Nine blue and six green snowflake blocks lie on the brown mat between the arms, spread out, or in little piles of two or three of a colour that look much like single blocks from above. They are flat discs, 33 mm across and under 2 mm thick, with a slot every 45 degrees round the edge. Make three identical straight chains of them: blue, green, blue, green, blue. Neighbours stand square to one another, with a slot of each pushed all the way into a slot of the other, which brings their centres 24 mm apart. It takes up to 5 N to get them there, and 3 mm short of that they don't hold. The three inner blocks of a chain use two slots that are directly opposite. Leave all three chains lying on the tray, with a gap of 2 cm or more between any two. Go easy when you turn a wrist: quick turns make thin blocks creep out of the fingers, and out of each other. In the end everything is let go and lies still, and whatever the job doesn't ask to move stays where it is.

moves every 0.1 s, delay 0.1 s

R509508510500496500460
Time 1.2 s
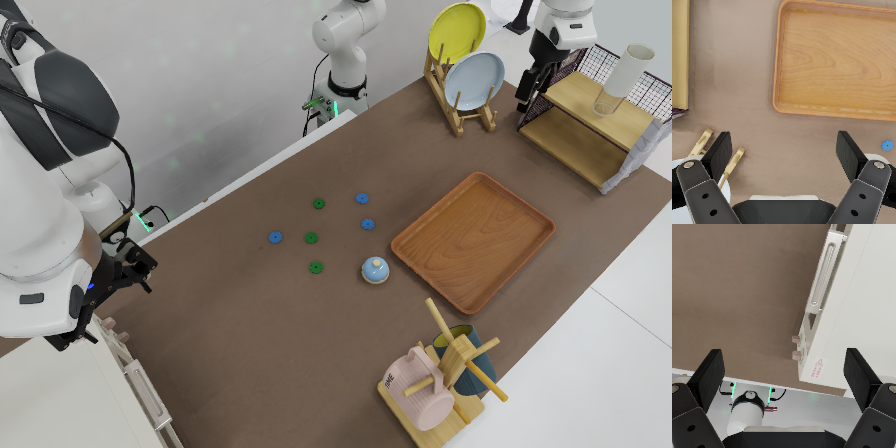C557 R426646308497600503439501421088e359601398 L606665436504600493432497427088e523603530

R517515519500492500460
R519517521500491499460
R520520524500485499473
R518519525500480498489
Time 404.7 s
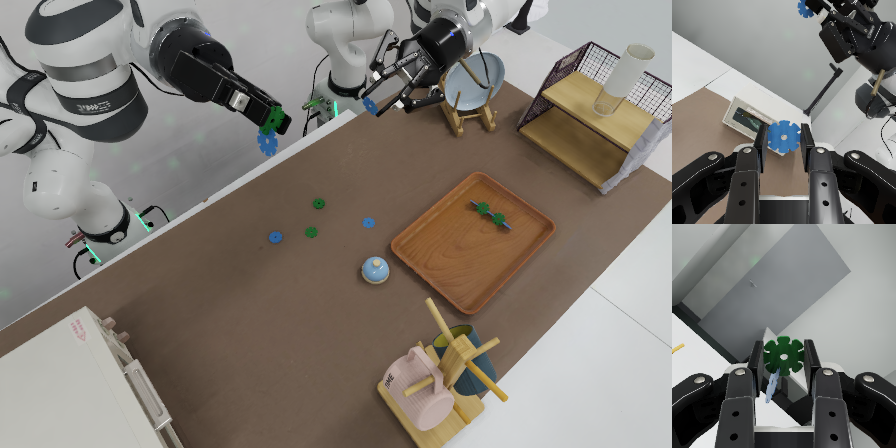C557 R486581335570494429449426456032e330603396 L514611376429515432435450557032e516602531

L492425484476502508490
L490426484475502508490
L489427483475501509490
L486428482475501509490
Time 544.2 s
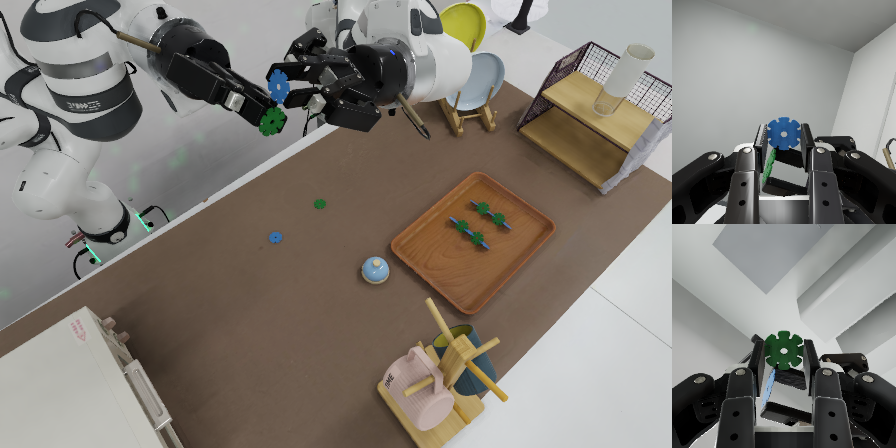C557 R485581336569495428554570546032e331602405 L487574339433460438445471578032e514619494

L499501499
L499503498
L499503498
L499503499
L500502499
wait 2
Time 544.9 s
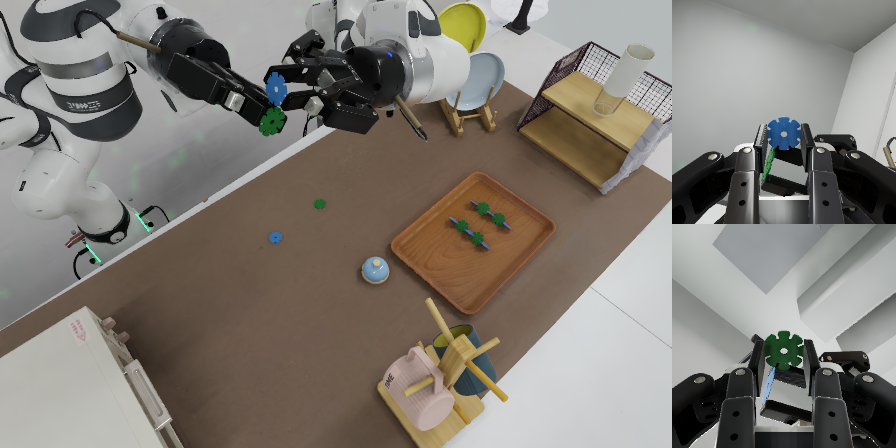C557 R485581336569495428554570546032e331602405 L486575338433461437445470578032e514619494

hold
L501501499
L501501498
L501501498
L501501498
L501501498
L501501498
L501500498
L501500498
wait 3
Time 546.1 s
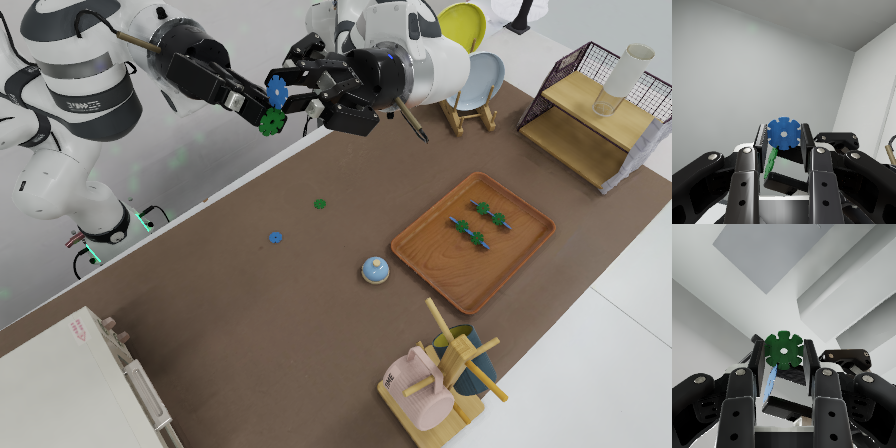C557 R485581336569495428554570546032e331602405 L487575338433461437445470578032e514619494

L500498500
L500498500
L500498500
L500498500
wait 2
L499499499
hold
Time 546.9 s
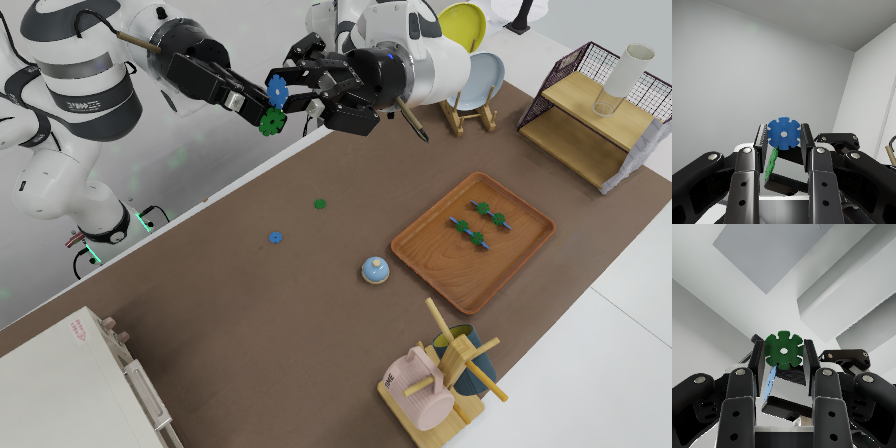C557 R485581336569495428554570546032e331602405 L487575338433461437445471578032e514619494

hold
hold
hold
hold
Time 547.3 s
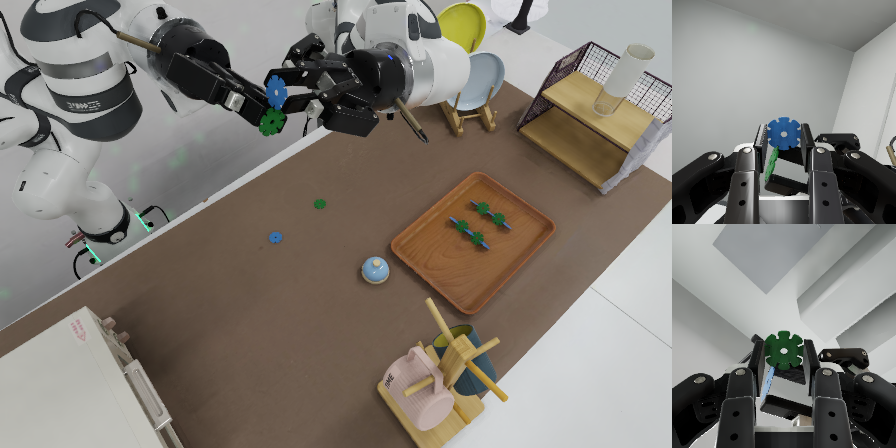C557 R485581336569495428554570546032e331602405 L486575338433460438445471578032e514619493

L500500501
L501500501
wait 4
L499502501
L499503501
L499504500
L499506500
L499505500
L499504500
L500504501
L500504501
L500504501
L500503501
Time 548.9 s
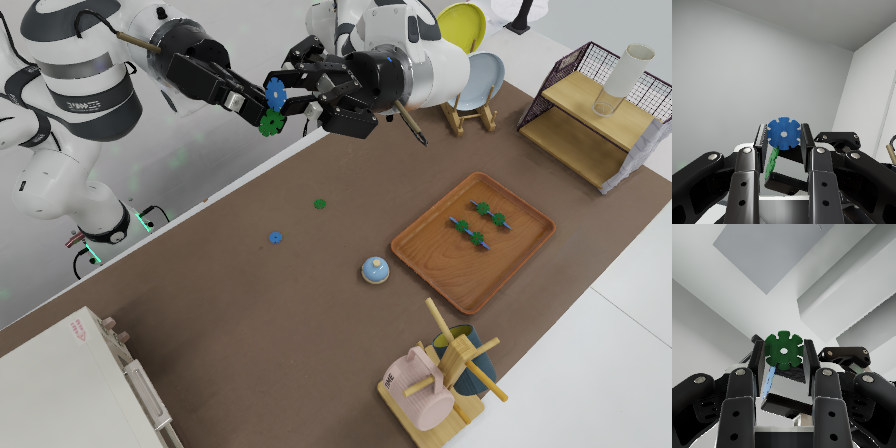C557 R485581336569495427554570546032e331602405 L486576337432461438445471578032e514619493

hold
hold
hold
hold
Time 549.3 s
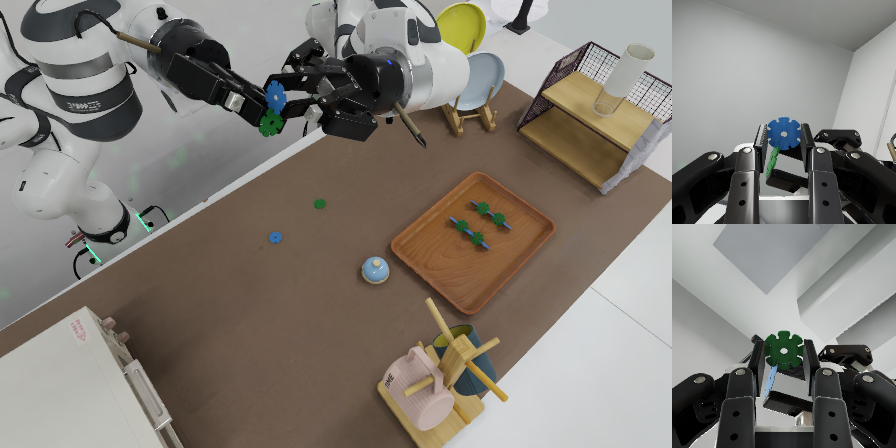C557 R485582336569495427554570546032e331602405 L486576337432460438445471578032e514619493

L500503499
L499507498
L499507498
R500499500501500499490 L499509497
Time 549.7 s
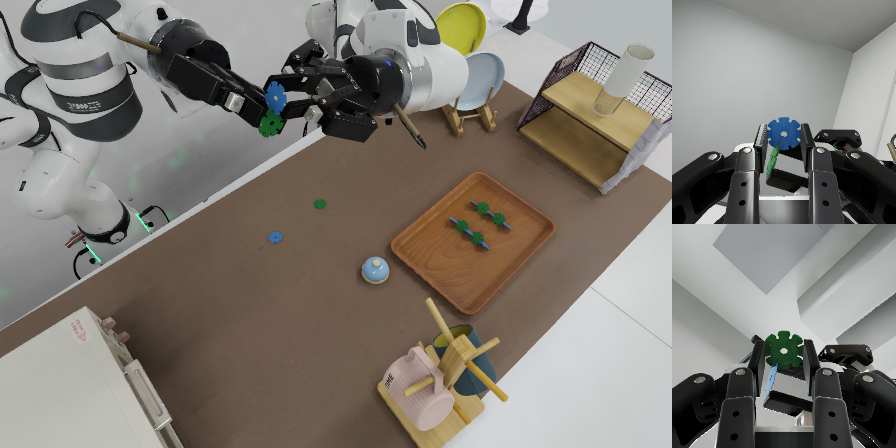C557 R485582336569495427554570546032e331602405 L486577337433460438445471578032e514619493

R500498501502500497490 L498510496
R500498501500500500490 L498509496
R500498501496500503490 L499508496
R500497501497500502490 L499507497
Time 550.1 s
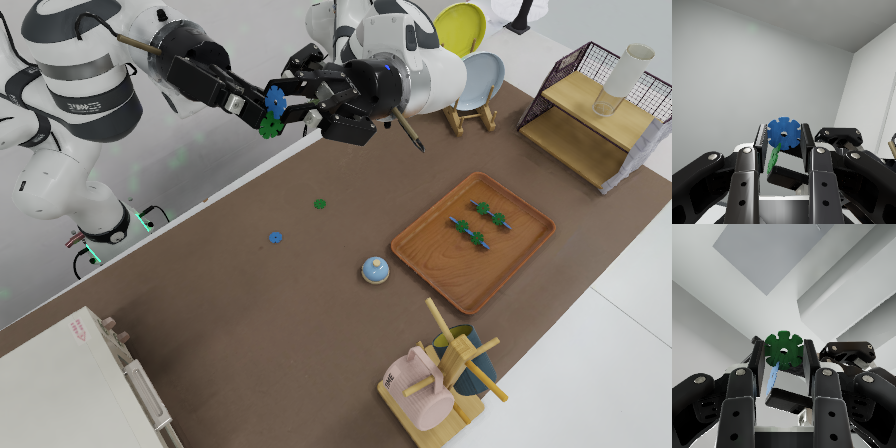C557 R485582336568495427554570547032e331602405 L486578337433460438445471578032e514619493

R500497501499500500490 L499506497
R500497501 L499503498
R500497501 L499501499
R500497501 L500498501
R500497501 L500497501
R500497501 L500497501
R500498500 L500498500
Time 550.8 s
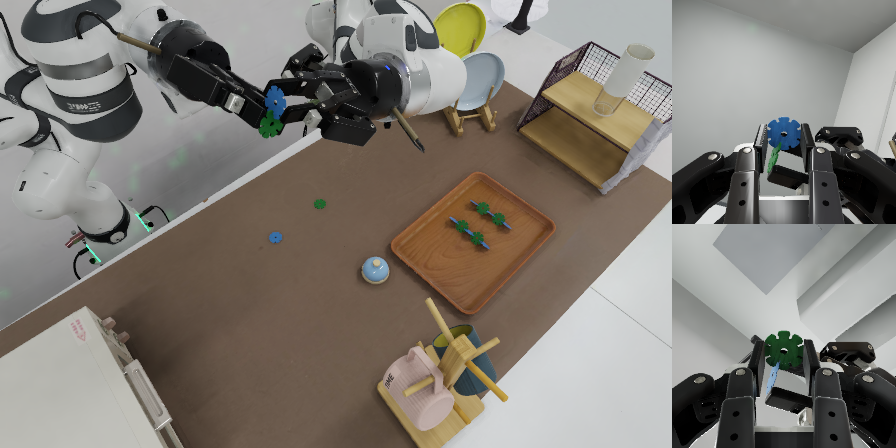C557 R485582336569495427554571546032e331602405 L486578337433459438445471578032e514619493

hold
hold
hold
R501499499500500500514
R501499499500500500510
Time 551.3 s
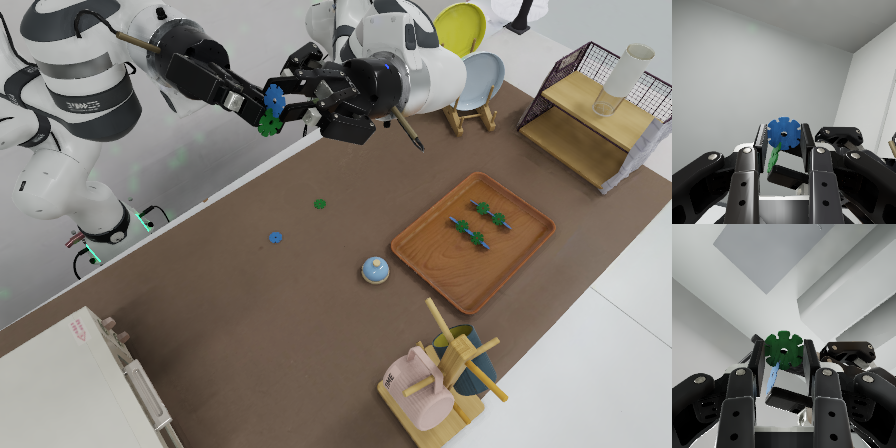C557 R485582336569495427554571546032e331602405 L486577337433459438445471579032e514619493

R501499499500500500510
R501500499
R500501497
R500502495 L499499501
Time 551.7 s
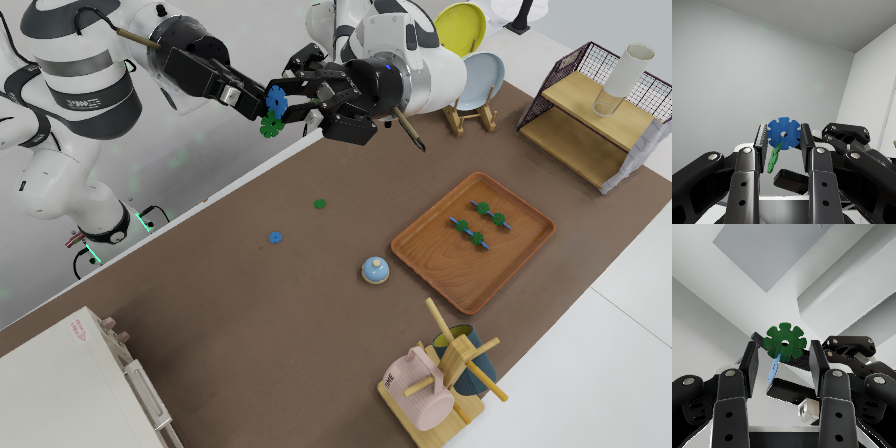C557 R485581337569495428554571546042e331602405 L486578337433460438445471578032e514619493

R502502494 L499498501
R503502494 L499498501
R504502496
R505502497
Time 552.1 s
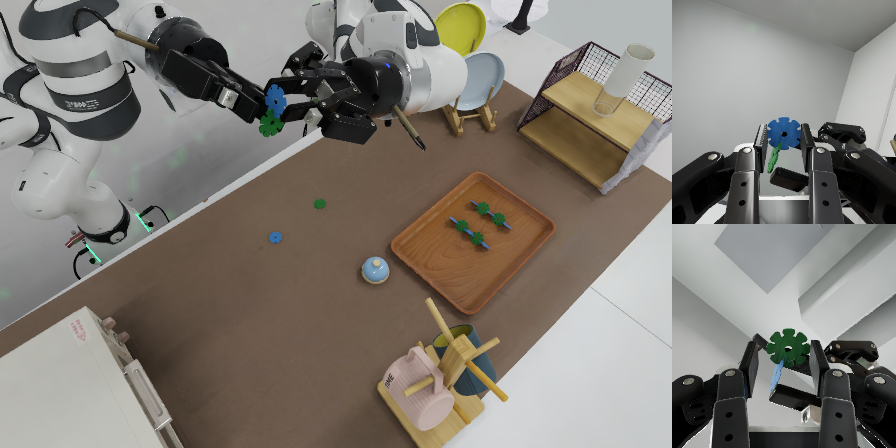C557 R484581336568495427554571546042e331602405 L486577337433460438445471578032e514619493

R505502497
R505502497
R505502497
R505502498
R506502498
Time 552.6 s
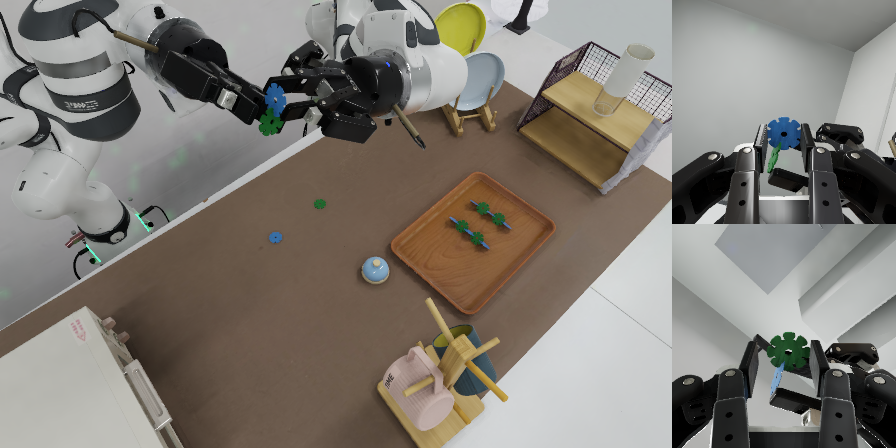C557 R484581336568495427554570546042e331602405 L486577337433460438445471578032e514619493

R505501499
R505500500
R503499500
hold
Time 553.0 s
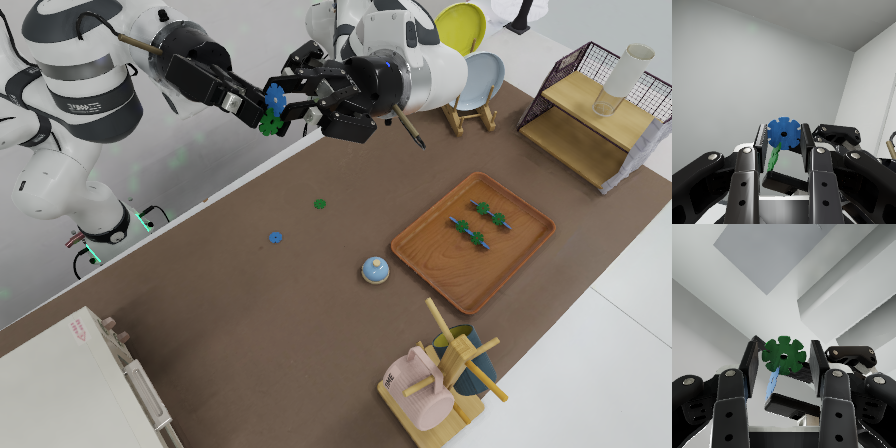C557 R486582335568495427554571546042e332602405 L486577337433460438445471578032e514619493

hold
hold
hold
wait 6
R499500501500500500460
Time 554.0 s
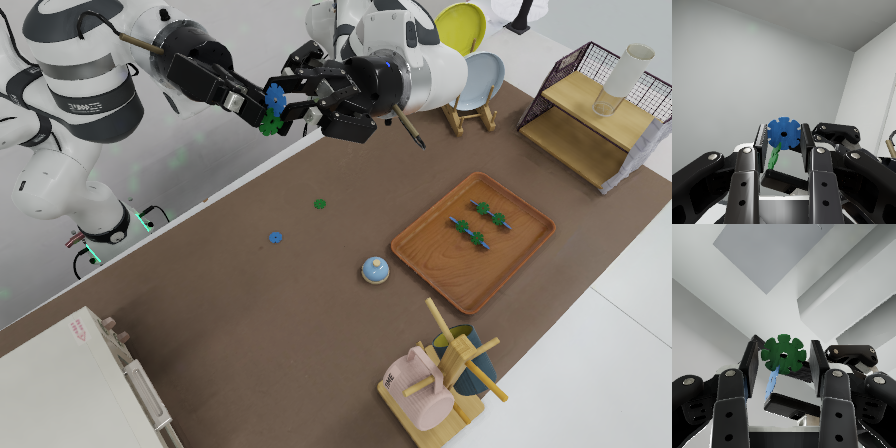C557 R486581335569495427554571546042e333602405 L486577337433460438445471578032e514619493

R499500501500500500460
R499500501500500500460
R499500501500500500468
R499500501500500500468 L500500500500500500514
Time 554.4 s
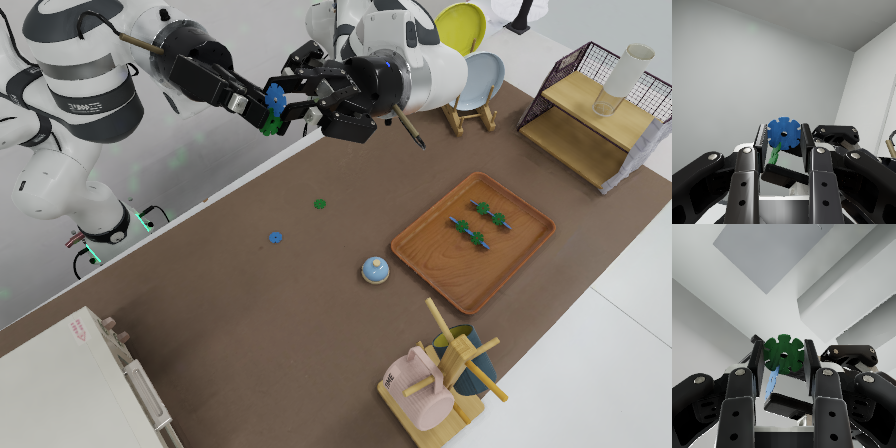C557 R486581335569495427554571546032e333602405 L486577337433460438445471578032e514619493

R499500501500500500468 L500500499500500500511
L500500500500500500511
hold
hold
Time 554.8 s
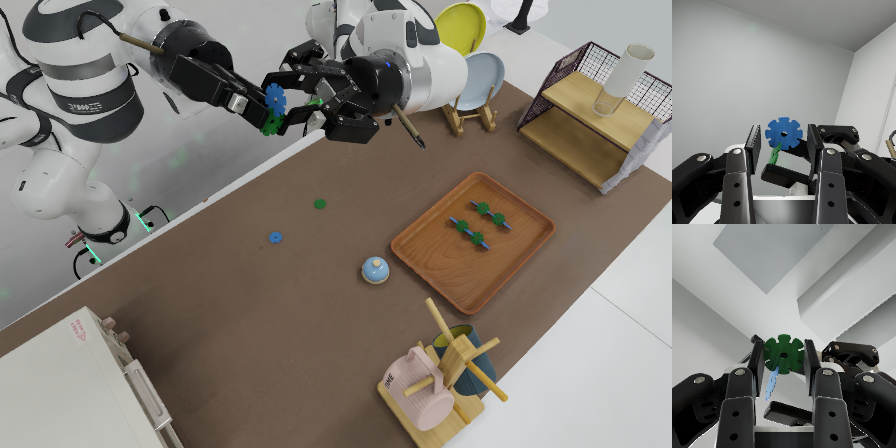C557 R486581335569495427554571546032e333602405 L486577337433460438445471578043e514619494

L500500499
L509507509501500499500
L519513518503500498500
L528520528505500497500
L523516528504501497500
L519521534508501496500
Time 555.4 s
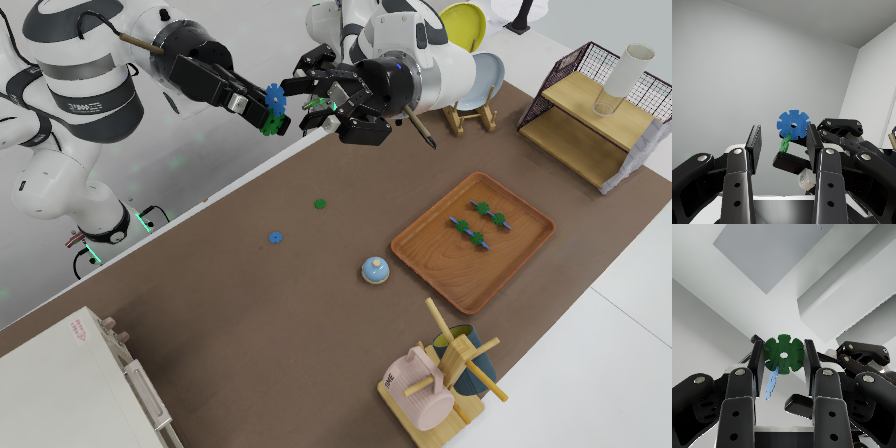C557 R486581335569495427554571546032e333602405 L491580339433463436443470577043e515617496

L514528538512502494500
L511532539514502493500
L507537541515502493500
L503541542516501493500
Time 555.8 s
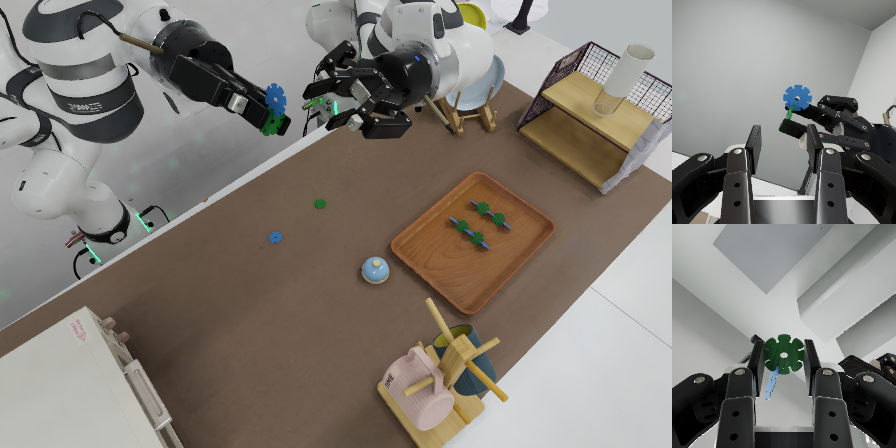C557 R486581335569495427554571546032e333602405 L497587345431475432441466573043e516612504

L499543540516501493500
R499500501501500499490 L494545539516500493500
R499500500503500497490 L491546537517500493500
R499500500504500496490 L489545535516499493500
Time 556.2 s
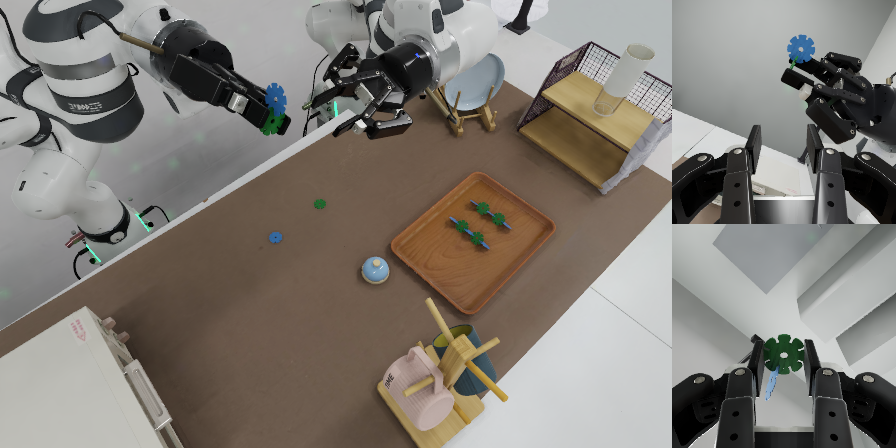C557 R486581336569495427554570546032e333602405 L498598353429492430438459567043e515607513

R499500500505500495490 L484546533516499493500
R499500500506499494490 L480546532516498492500
R499500500506499493490 L478546531516499493500
R500500500508499492490 L477545531516498493500
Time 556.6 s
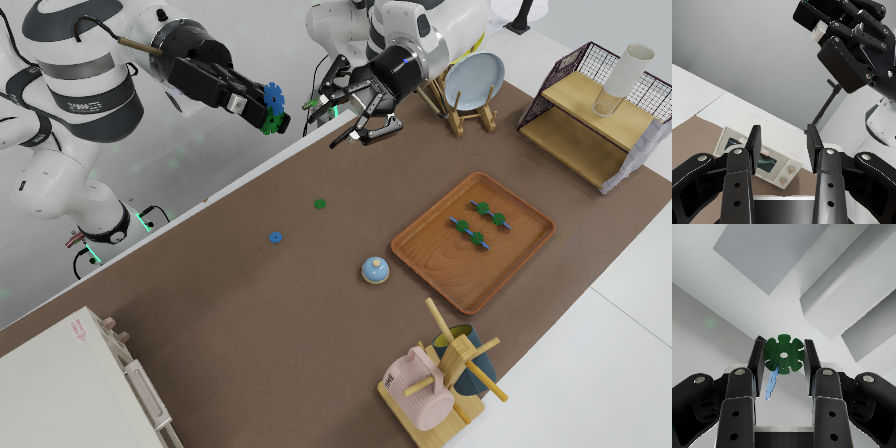C557 R486581336569495427557565550032e333602405 L495611359430510429433454559043e514604520

R500500500508499491490 L477546532517498493500
R500501500509499491490 L478545531516498493500
R500500499510499490490 L477546531516498493500
R500500499511499489490 L478546531516497492500
